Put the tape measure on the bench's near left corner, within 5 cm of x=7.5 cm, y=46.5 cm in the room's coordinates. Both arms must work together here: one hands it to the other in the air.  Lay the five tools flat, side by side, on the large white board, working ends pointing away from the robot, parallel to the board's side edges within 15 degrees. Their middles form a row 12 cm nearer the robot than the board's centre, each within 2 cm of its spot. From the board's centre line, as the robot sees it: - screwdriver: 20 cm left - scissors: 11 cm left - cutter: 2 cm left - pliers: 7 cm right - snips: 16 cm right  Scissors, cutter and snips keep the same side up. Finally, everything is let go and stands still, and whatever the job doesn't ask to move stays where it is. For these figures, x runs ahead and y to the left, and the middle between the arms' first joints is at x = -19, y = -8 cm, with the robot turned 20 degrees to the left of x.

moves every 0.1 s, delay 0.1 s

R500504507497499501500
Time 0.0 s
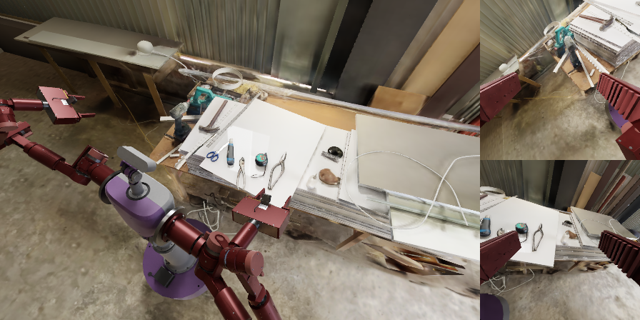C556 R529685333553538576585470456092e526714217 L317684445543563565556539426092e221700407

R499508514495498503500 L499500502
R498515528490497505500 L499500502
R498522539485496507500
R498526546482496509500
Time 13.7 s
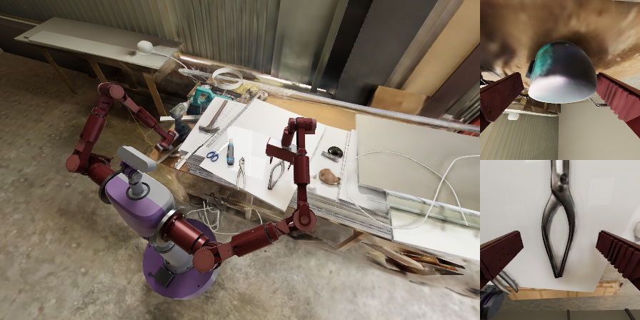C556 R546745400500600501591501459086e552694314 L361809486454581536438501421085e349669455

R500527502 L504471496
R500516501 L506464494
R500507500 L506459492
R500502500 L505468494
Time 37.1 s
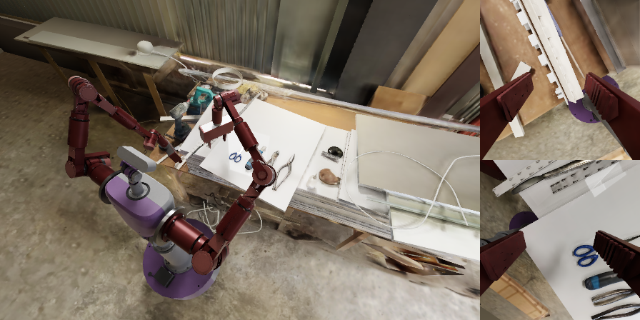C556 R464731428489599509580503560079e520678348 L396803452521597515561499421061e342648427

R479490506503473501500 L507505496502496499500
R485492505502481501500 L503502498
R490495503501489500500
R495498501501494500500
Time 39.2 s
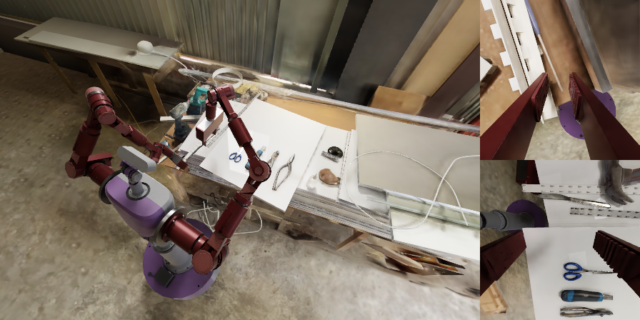C556 R455726431485598509552501586079e515680353 L403810446523595523571500430023e365653404

L500500500500500501490
L500502500
L500503501
L499506501
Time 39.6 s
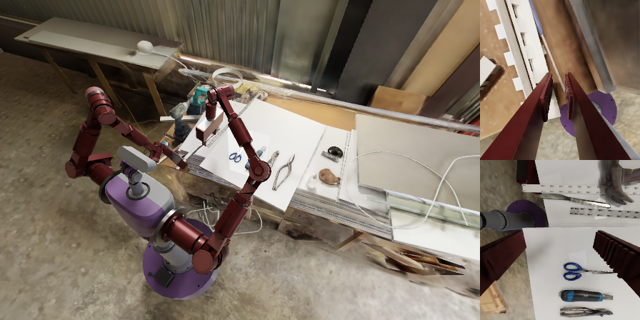C556 R455726431485598509552501586079e515680353 L402810447522595523572501430014e365653404

L499508501499500500500
L499508500e505505506
L500507500
L500504500
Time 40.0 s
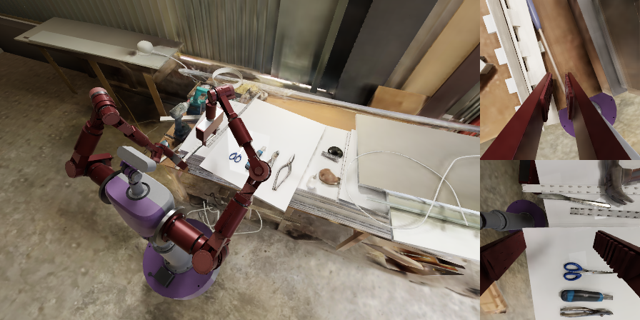C556 R455726431485598509552501586079e515680353 L402813447522595522572500430014e367655405

L500502500
L500502500
hold
L500501499
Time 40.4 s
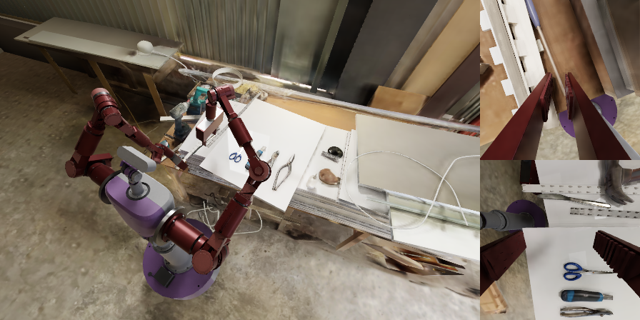C556 R455726431485598509552501586079e515680353 L402814447522595522572500430014e369656406

hold
hold
hold
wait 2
L500500500500500500486
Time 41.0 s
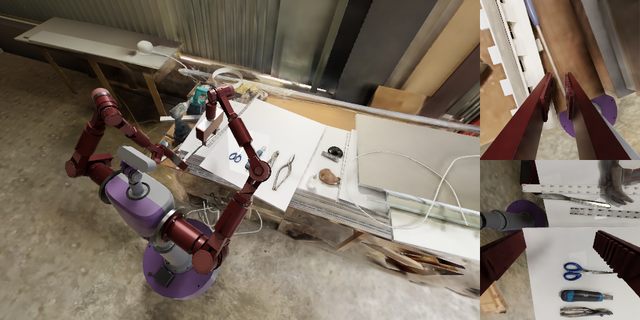C556 R455726431485598509552501586079e515680353 L402814447522595522572500430014e369656405

L500500500500500500486
hold
hold
hold
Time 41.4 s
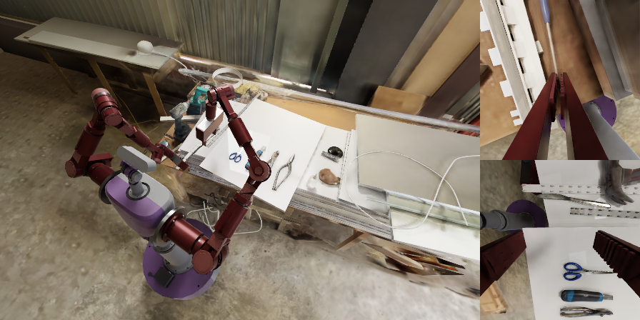C556 R455726431485598509552501586079e515680353 L403814447522595522572499431003e369656406

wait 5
L500499500
L500498500500501499498
L497492501500503499498
L495488502500504500498
L487483505498506502498
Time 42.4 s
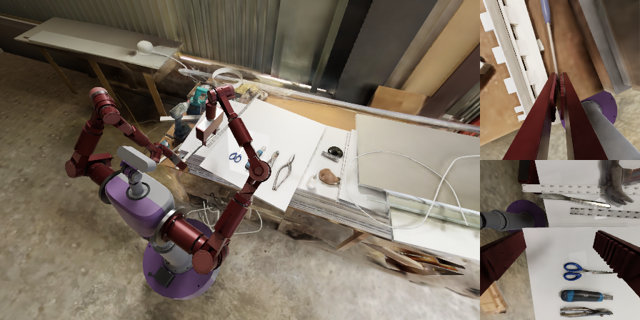C556 R455726431485598509552501586079e515680353 L401813447523595521570499428003e365654408

L479480508497508504498
L474475512495508504498
L470472515494508506498
L473462519494505506498e416493544
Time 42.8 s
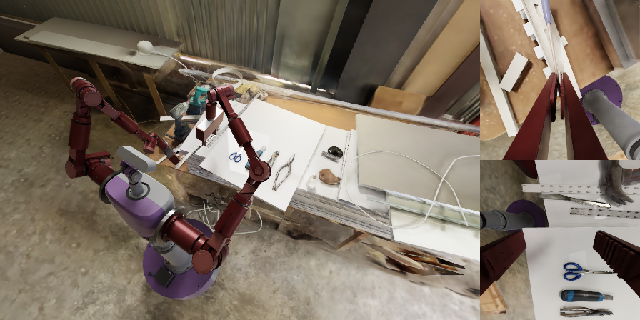C556 R455726431485598509552501586079e515680353 L391803452518597514560500420003e343647424

L477455520495503506498e422498529
L486448520496502504498
L492443518497502502498
L500441513500503499498
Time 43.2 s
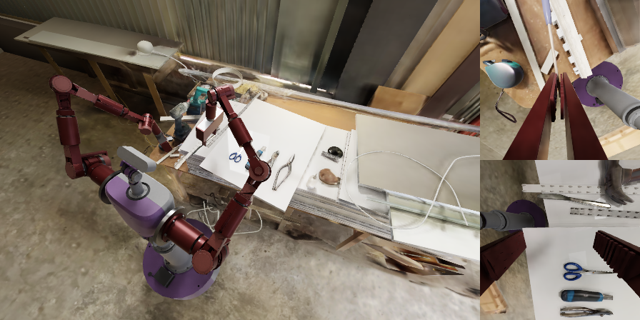C556 R455726431485598509552501586079e515680353 L382783460510599506555500416003e311646436

L504440509501505497498
L510438508502507495498
L511440507503507495498
L518451501502512495498e485501496
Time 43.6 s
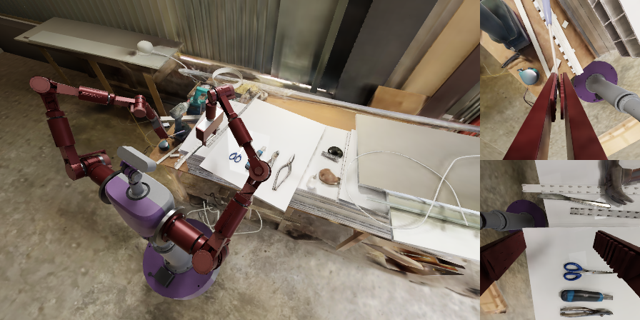C556 R455726431485598509552501586079e515680353 L385758464514599507547500412003e295646434

L525460496501517495498
L533474489500523496498
L540485484500529496498
L542492481499531496498
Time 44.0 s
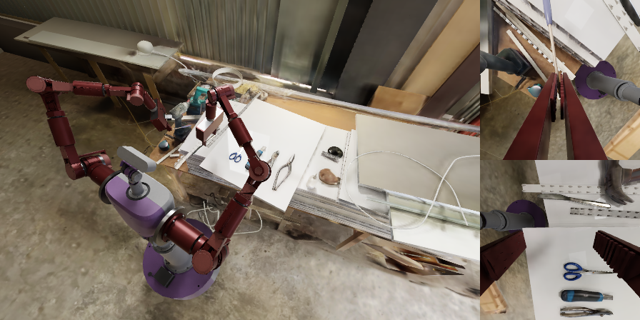C556 R455726431485598509552501586079e515680353 L397742461523597503517499402003e294648437

L544494480499531497498
L544495479499532497498
L545495478499532497498
L541496481499529497498
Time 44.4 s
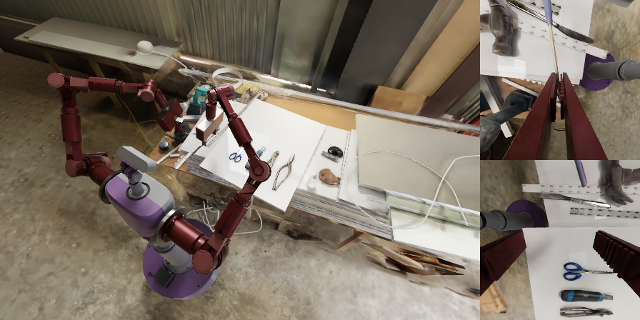C556 R455726431485598509552501586079e515680353 L416738452527596490468499405003e307653448

L538495484499527497498e541506506
L527499487499519499498e533499495
L517499491500511499498
L508499496500505499498
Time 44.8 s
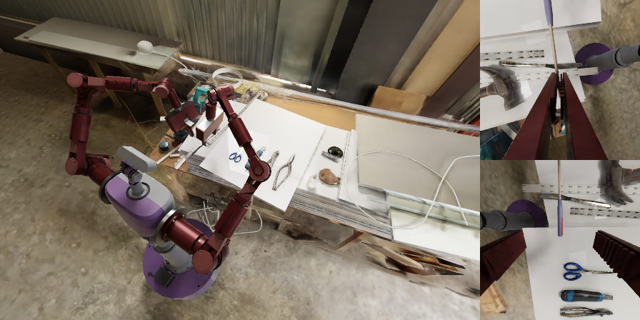C556 R455726431485598509552501586079e515680353 L430736445525595480437500422003e321655452

Le503498496
Le502497496
hold
hold
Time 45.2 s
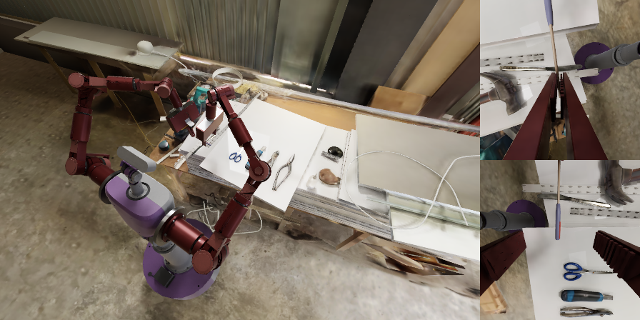C556 R455726431485598509552501586079e515680353 L431736445525595479435500424003e323655451

hold
R498505501500501500460
R496511502499502499460
R494517503499502499475
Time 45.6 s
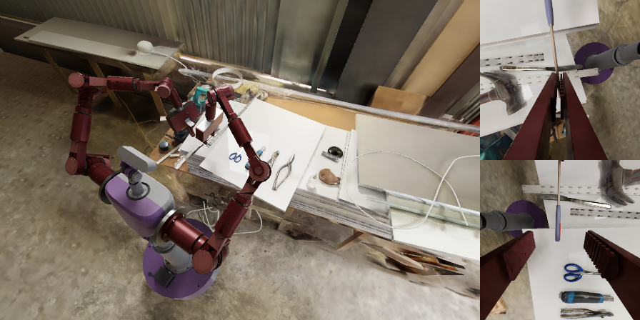C556 R455728431485598509552501585048e515680353 L431736445525595479435500424003e323655451

R492521504500502499493
R494519503
R496515502
R498510501
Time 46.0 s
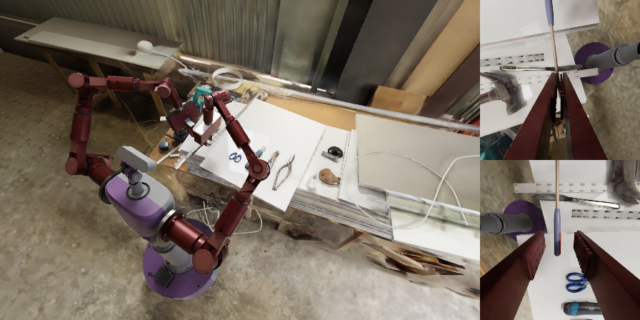C556 R452735432486599509554500584032e515682355 L431736445525595479435500424003e323655451

R499506500
R500502500
hold
hold
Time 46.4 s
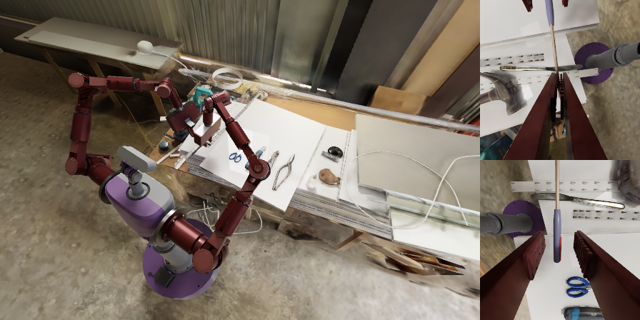C556 R452738432486599509554500584032e515683356 L431736445525595479435500424003e323655451

hold
R500501500500501500468
R500500500500501500468
R500500500500500500490
R500500500500500500494
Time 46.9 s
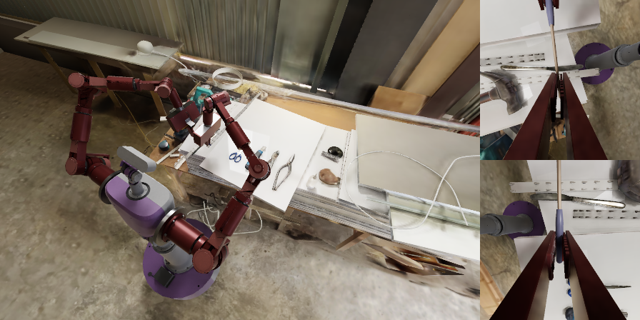C556 R452738432486599509555500583007e515683356 L431736445525595479436500423003e323655451

R500500500500500500494
R500500500500500500494
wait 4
L500500500500500500522
L500500500500500500522
L495493503500500500510e498492489
L490485506e494489487
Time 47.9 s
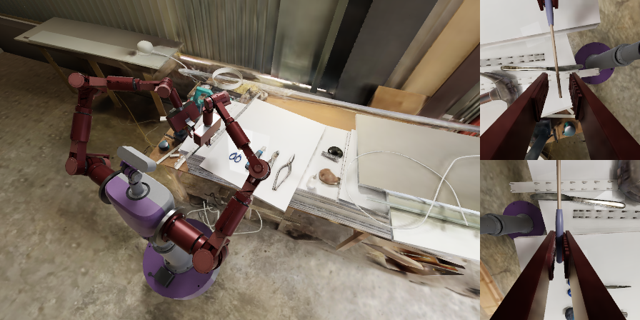C556 R452738432486599509555500583007e515683356 L431736445525594479435500424024e322655451

R501501501500502500494 L477477513
R502501501500504500494 L465473519
R506502501500512500494 L458475522
R510503501500519500494 L455480522
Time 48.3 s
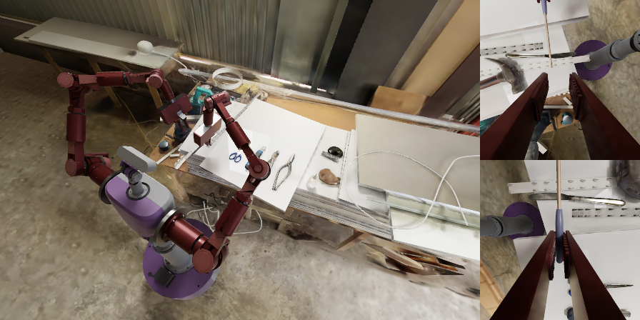C556 R452738433486599509560501580007e516683355 L420726451524595479435500424024e313652448

R513503502500525500494 L466487516e473498494
R515504503501530500494 L478492511e484497493
R516505503501532500494 L490496505
R516505502501532500494 L498499501
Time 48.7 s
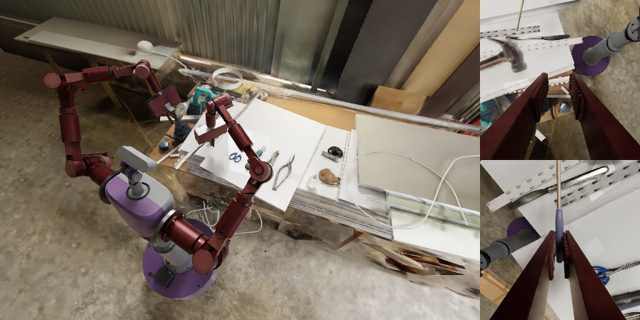C556 R458740434491599514588501548007e518680352 L407721457525595479435500424024e302652446

R516505502501532500494
R516505503500532500494
R516504503500532500494e492486493
R515504502501532500494e491486494
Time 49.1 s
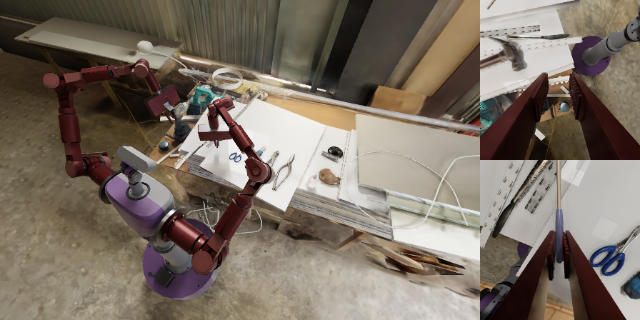C556 R465743435500599517600501500007e518677349 L406721457525595479435500424024e301652446

R516507501501530500494
R514509502500528500494
R510514502500521500494
R507519501500514499494
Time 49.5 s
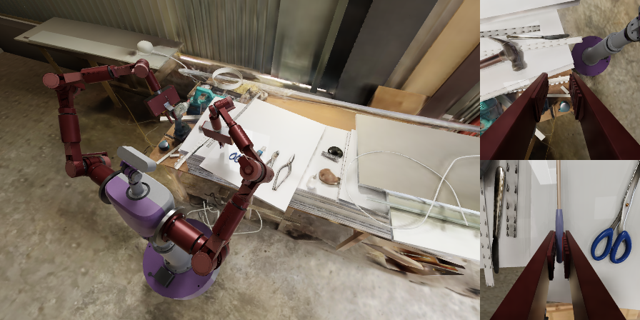C556 R472746436507598516590501457007e515673347 L406721457525595479435500424024e301652446

R504520500500508500494
R501519500
R500513500
R500506500
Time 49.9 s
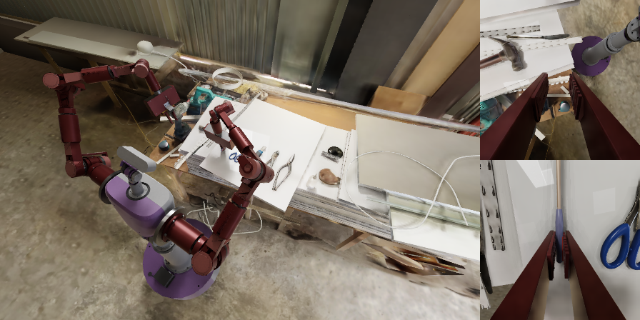C556 R473754436508598515585501448007e515675348 L406721457525595479435500424024e301652446

hold
hold
hold
hold
R500500500500500499540
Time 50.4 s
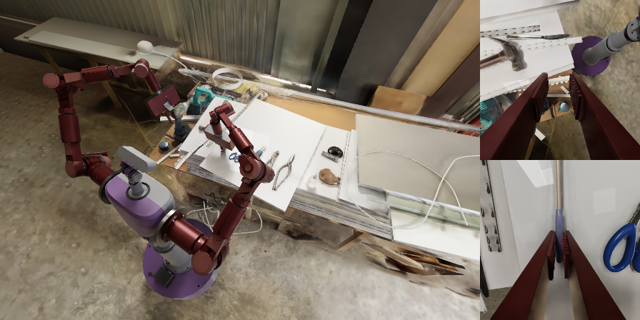C556 R473755436508598515585501448007e516675349 L406721457525595479435500424024e301652446

R500500500500500499540
R500500500500500500540
R500500500500500500525
R500500500500500500512
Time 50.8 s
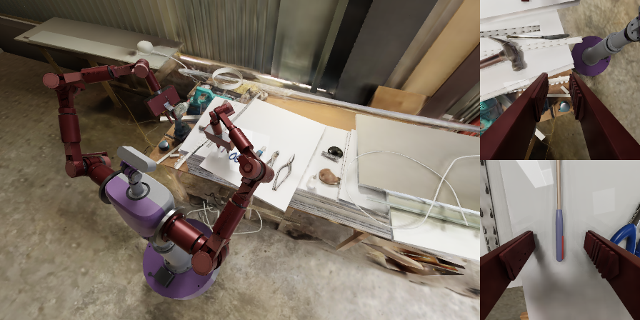C556 R473755436509598515585501448062e516675349 L406721457525595479435500424024e301652446

hold
hold
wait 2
R500494500
R500488500
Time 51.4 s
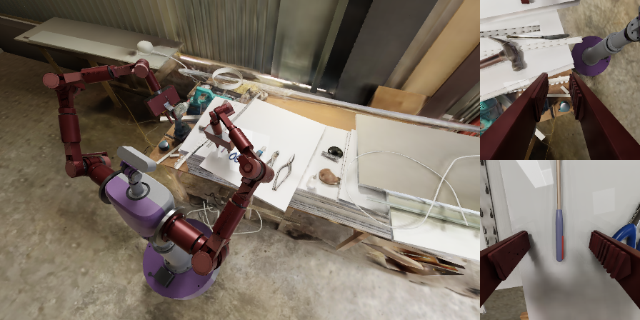C556 R473755436509598515585500448069e515675348 L406721457525595479435500424024e301652446

R501476497501501499500
R501467493502501499500
R503460481506503496500
R507457470509505493500
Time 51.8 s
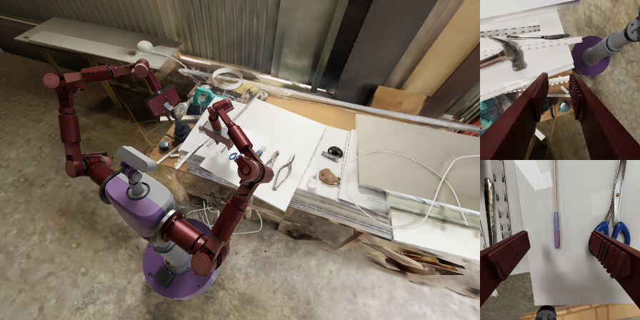C556 R474744433512598518584500446069e514670343 L406721457525595479435500424024e301652446

R509455460511506491500
R511455454513508489500
R510459455513507489500
R509463459512506491500
